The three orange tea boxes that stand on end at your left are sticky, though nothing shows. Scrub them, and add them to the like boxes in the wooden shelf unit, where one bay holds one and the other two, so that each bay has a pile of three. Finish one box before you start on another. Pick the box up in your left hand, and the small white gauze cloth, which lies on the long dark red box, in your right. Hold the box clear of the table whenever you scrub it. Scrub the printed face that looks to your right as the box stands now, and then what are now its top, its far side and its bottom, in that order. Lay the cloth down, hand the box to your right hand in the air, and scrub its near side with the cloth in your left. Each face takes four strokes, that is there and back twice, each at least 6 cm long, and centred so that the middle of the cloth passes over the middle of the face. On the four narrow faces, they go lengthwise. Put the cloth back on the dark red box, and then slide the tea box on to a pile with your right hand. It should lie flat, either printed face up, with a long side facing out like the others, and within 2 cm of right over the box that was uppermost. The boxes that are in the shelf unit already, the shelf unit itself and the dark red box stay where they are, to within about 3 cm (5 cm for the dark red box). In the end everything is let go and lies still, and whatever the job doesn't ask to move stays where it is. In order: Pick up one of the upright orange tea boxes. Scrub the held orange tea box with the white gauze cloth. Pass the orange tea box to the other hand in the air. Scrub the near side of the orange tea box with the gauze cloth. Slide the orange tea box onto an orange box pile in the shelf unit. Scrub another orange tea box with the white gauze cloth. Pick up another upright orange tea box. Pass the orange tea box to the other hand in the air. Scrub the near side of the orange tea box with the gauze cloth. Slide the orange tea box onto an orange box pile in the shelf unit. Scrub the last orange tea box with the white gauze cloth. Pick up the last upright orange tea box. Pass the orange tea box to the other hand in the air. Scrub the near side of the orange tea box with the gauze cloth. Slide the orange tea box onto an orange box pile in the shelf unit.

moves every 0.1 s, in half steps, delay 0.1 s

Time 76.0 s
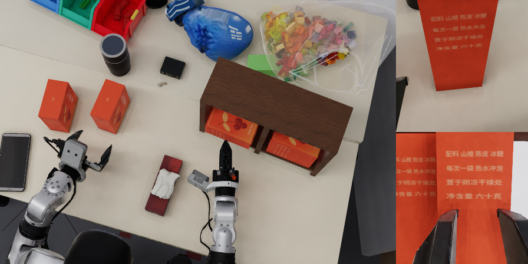C573 R519820342502504600501400504025e512826252 L436830347535537586593497463081e400828272

R515504534 L504502501504490501500
R513506534 L506496499
R512508530 L509498496
R510508522 L509498496
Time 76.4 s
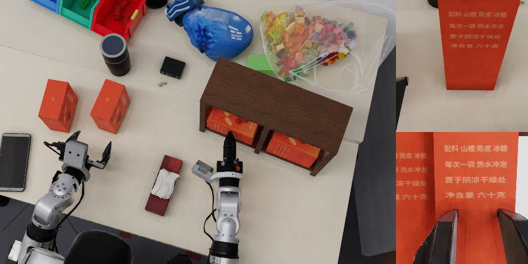C573 R521820347502504600501400504025e512824256 L436830347530536588595498469081e403830271

R509508517 L509498496
R495504487 L507498497
R484502460 L504500497
R470492439495492507500
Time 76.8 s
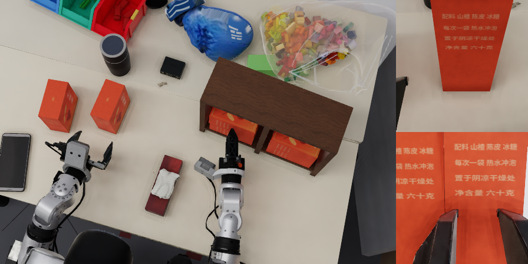C573 R521822346502506600502400506025e513824255 L437830347531535588594498467081e403830271

R465484436492484512500
R466480439485478519540
R465482448478472523540
R464486452474470525540
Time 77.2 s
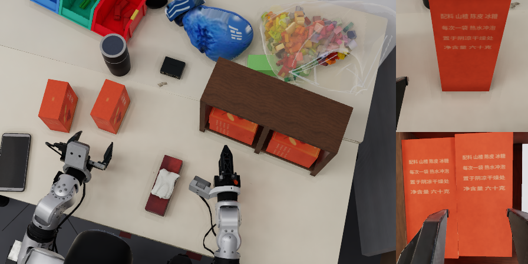C573 R516821335491515598510402516057e515825246 L437830347531535588594499467081e403830271

R466490452472472526525
R464494454470474524512
R465494456468474523500
R465498458466476523500
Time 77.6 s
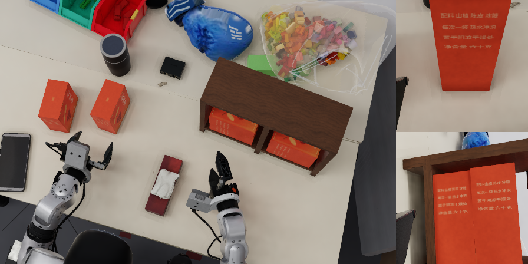C573 R509820327472530591518408535080e518823242 L437830347531535588594499467081e403830271

R468500459464478523500
R466504464461480522500
R465504468461480522500
R464506472459482520500
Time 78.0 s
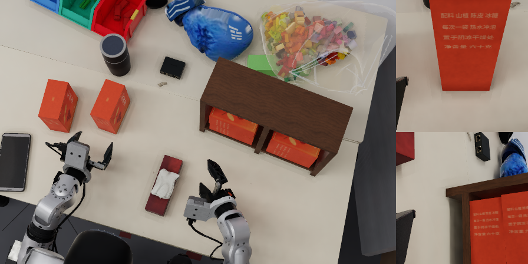C573 R503820321456544578522421557080e521820243 L437830347531536588594499467081e403830271

R462510475459484520500
R461514479457486519500
R460518483455488519500
R463522487453490519500
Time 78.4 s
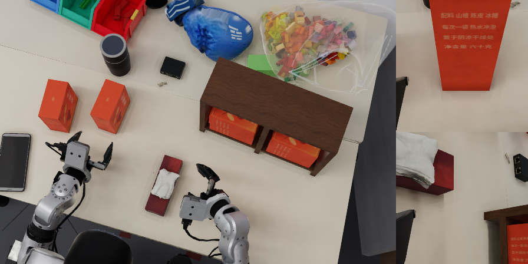C573 R495821317444555562523439576080e522818248 L437830347531536588594499467081e403830271

R464526491453494519500
R468530494451496518500
R469530498451498518500
R481524498466500513500
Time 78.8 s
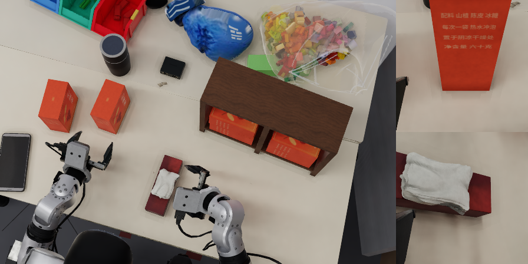C573 R489825315436563543524463590080e523816254 L437830347531536588594499467081e403830271

R485524499470504512500
R488522502472504512500e507482515
R487520505472504512500e508480521
R492516502479504508500
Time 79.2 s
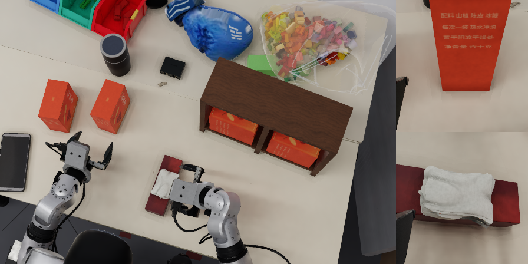C573 R486828315432566533527480594080e522814258 L437830347531535588594499467081e403830271

R490514502481504508500
R493512505483504507500
R495514505480506510500
R495516505480506510500
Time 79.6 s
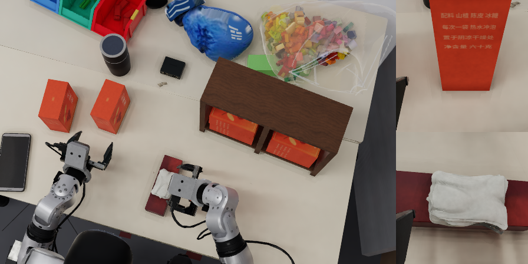C573 R484830315430566527529491595080e523813260 L437830347531535588594499467081e403830271

R497512505483504507500e504488509
R499506504491504504500e507486507
R502502502494502503500
hold
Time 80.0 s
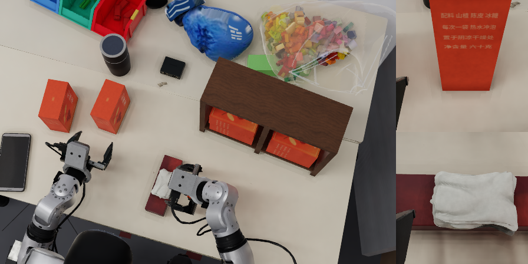C573 R483832315429566523530499595080e523812261 L437830347531535588594499467081e403830271

R503498504
R505496505
R503496504
R503496504
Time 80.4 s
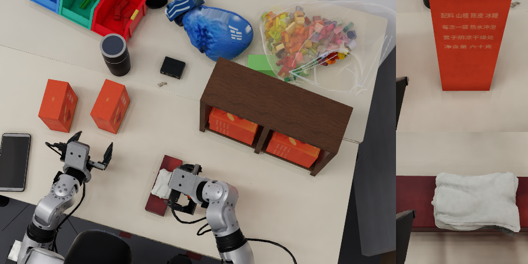C573 R483832315428566523531500595080e523812262 L437830347531535588594499467081e403830271

hold
hold
hold
hold
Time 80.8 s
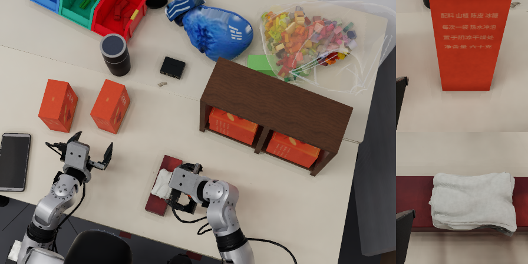C573 R483832315428565524531499595080e523812262 L437830347531535588595499467081e404829272

hold
R487516505500504498500 L509508527
R473532509500508498500 L517518556
R475534507498508498500 L516518552
R482536503497504496500 L512522542
R487534505 L514518540
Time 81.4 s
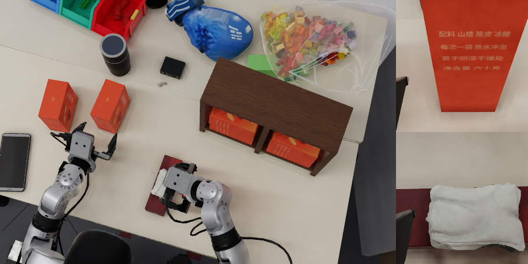C573 R479835317429565526534500594080e521814263 L439833354531536588595499467081e406829277

R487534505 L514514542
R490530502 L513512534
R494526499 L510510522
R496522499 L512504518
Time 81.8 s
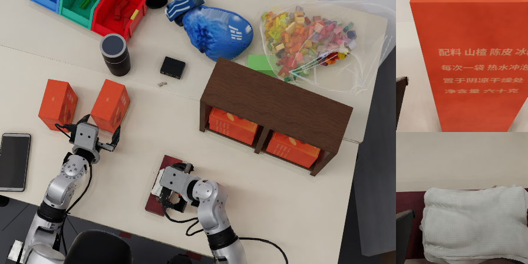C573 R478839318429565526534500594080e519815263 L440836360530536588595499468081e408828281

R498516498 L508500511
R498510498 L507496507
R497508496 L507494503
R497508496 L507494503
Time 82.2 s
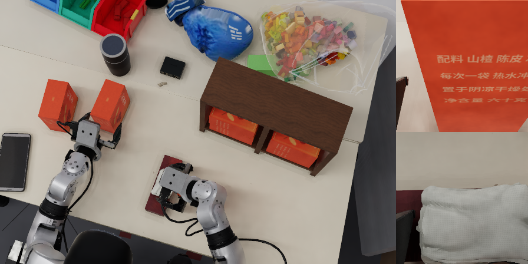C573 R477840318429566526534500594080e519816263 L441836362530537588595499468081e408828282

R500506498500500500460 L507494503504502497460
R500502498500500500460 L507494503504502497460
R500500500500500500460 L504494501504500497460
R500500500500500500460 L502498500500500500460
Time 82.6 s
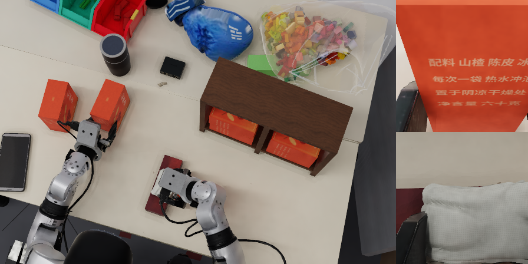C573 R477841317429566526534500594057e519816262 L442836362532535588594499467049e408828282

R500500500500500500460 L502496500500500500460
R500500500500500500460 L500498500500500500460
L500498500500500500460
hold
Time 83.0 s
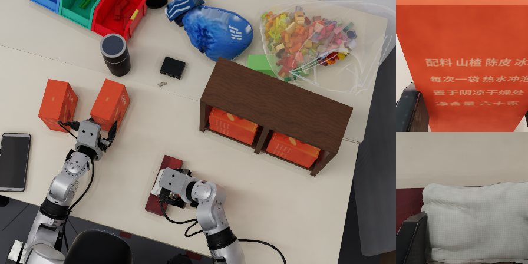C573 R477841317429566526534500594057e519816262 L442836362531535588594499467049e408828282

hold
R511484496504500499490 L501474496
R522466490506500501490 L500450490
R524452489523502502490 L505434485502514498490
R518446488535502503490 L508434480499530494490
R508442490545500503490 L513442475497542494490
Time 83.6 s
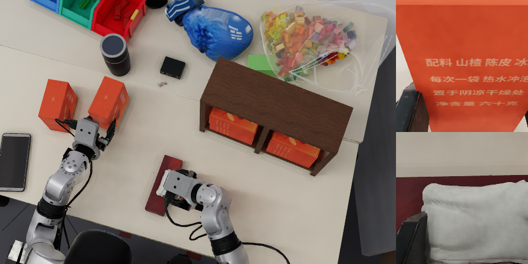C573 R481836316430564533536491593057e521816258 L442826360537534586592500461049e406825285

R505436493549498503490 L521446471495546493490
R499436494549498503490 L526452468493546493490
R497436494549498501490 L528456466491546494490
R493438497551496498490 L530464464489546498490
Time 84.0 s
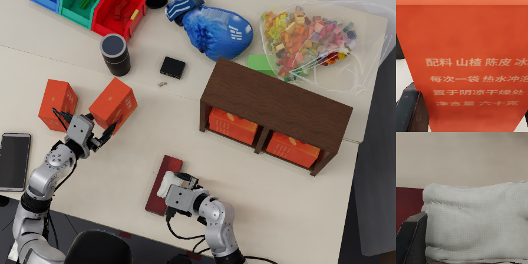C573 R481827315429551549536467587057e522817251 L447817355560535572578496437049e401819289

R491442498550496496490 L527472462488546500490
R490448500550496496490 L531480459486546501490
R486452501548496497490 L532486455484546501490
R485456505548494497490 L532490455482544503490
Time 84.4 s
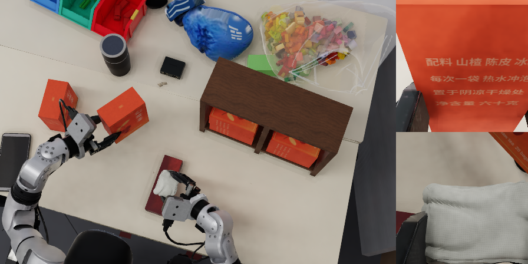C573 R480818315429536560533442575057e521819247 L453812348577540550557493418049e397812294

R481460506548494497490 L532494455481542506490
R480468510546492497490 L532500455479540508490
R482478512542492496490 L530506457477538509490
R487490509528494497490 L517506472483526505490
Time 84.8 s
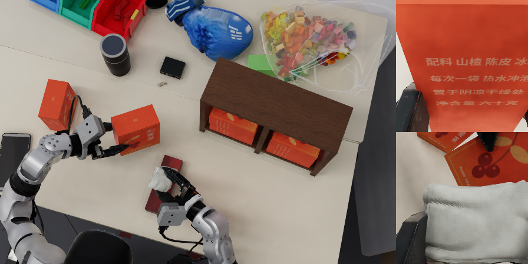C573 R477811317427520565530423557057e519821246 L460811340584548525534488407049e397806298

R487492509526494497490 L513508481483520505490
R486494511524494499490 L511508486485518505490
R486494511526492499490 L514504487485518505490
R489498506518494499490 L507506495489512504490
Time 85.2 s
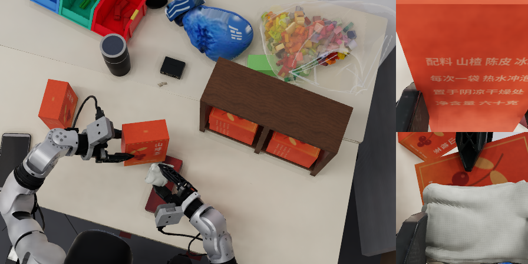C573 R475809319425511566528416546057e518823248 L463812335585552509522481404049e399803301

R491500506516494499490 L506504499491510504490
R489502508514494499490 L506504501491510504490
R488502511516494499490 L508500500490510502490
R490504510516494499490 L510502500488512502490
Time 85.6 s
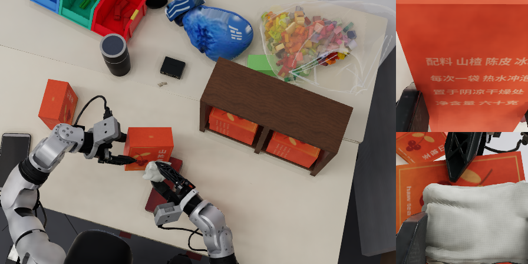C573 R473809321424505565525410536057e517823250 L465814333582557498514475404049e401800303

R489502508516494499490 L512502500488512500490
R493502503512496500490 L507500505494506499490
R494502501506496501490 L501498506
R496502499 L500492508
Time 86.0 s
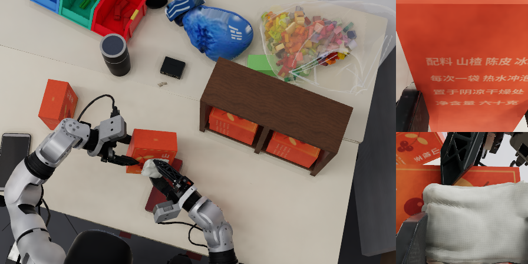C573 R473809323423500563524407529057e516823252 L466816332581558490509470405049e403799305

L502490508
L502490508
L500490508
L499490506
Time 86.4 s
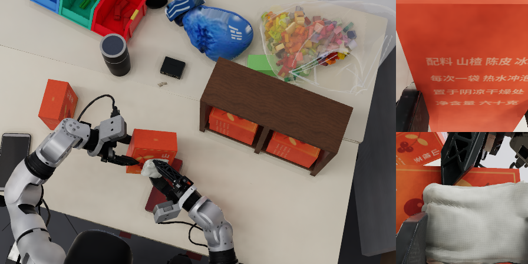C573 R472809323422500563524407529057e516823252 L466816332581558490510470405049e403799305

L501492504
L500496502
hold
hold
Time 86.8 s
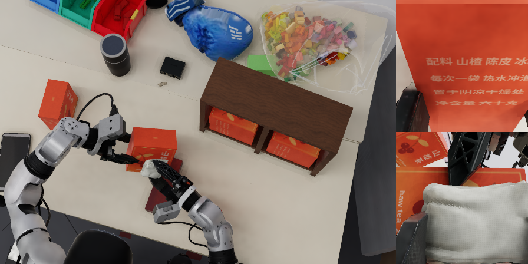C573 R472809323422500563524407530057e516823252 L466815333582557491510471405049e403798305

hold
hold
R506478519
R514456540
R517454546
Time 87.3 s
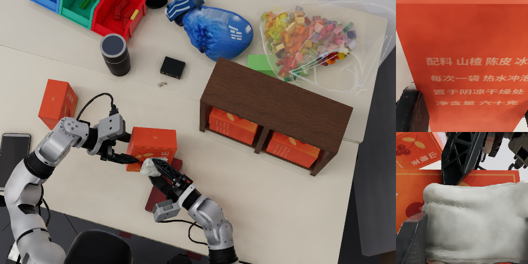C573 R472805325421499561523407528057e516822255 L466815333582557491510471405049e403798305

R518478539
R513492534
R501528514
R489558494
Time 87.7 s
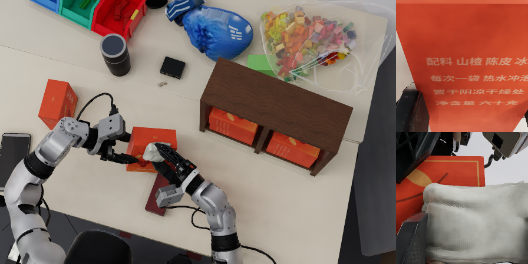C573 R474802331421499562525408530057e516820260 L466815333582557492511471405049e403798305

R489554488
R487560486499502494490
R486568482499502494490
R482578479
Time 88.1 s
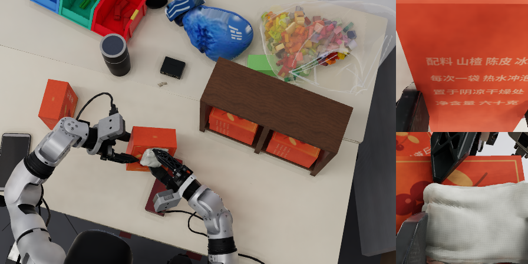C573 R471812328422497562526408529057e514823257 L466815333582557492511472405049e403798305

R482582479499502494490
R482586479
R487566484499500494490
R500512500498500492490
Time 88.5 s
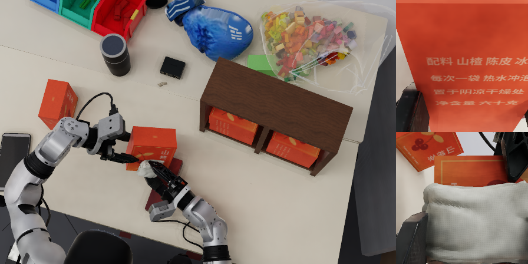C573 R468824325422498563526408528056e512826253 L466815333582557492511472405049e403798305

R513462514
R513456516
R518440521
R523432524
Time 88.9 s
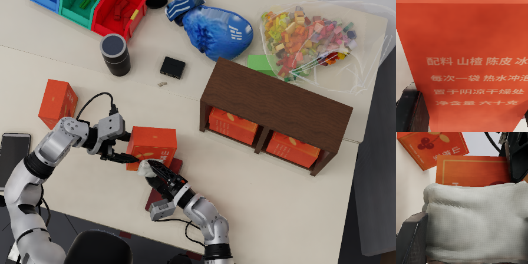C573 R469820326420503561520407531056e513824255 L466814333582556492510472404049e403798305

R528414527503504506490
R528418527 L499504496
R528422527 L500504498
R522444520
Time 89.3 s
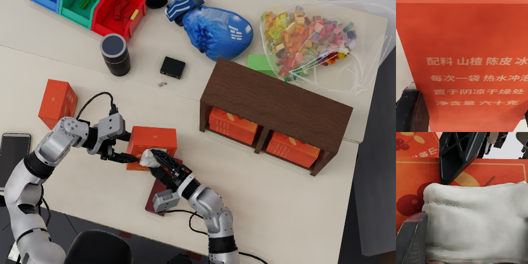C573 R472805330420500560522407529056e515821259 L466815333582557492510472405049e403798305

R509500504
R496548489
R494548489
R487562486499502494490 L500494502
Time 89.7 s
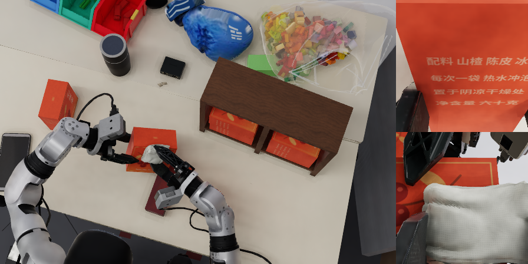C573 R472807329421498562525408529056e515822259 L466815333581557491510471405049e403799305

R487570484 L500494502
R484580481497502494490 L500494502
R482584481497502494490 L500494502
R482586479499502494490 L500496500
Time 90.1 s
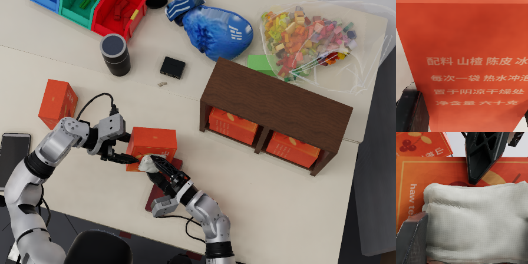C573 R470817326422497562526408528056e513825255 L466815333581557492511471405049e403799305

R487568484497502494490
R502512500497500493490
R513462516
R513456516
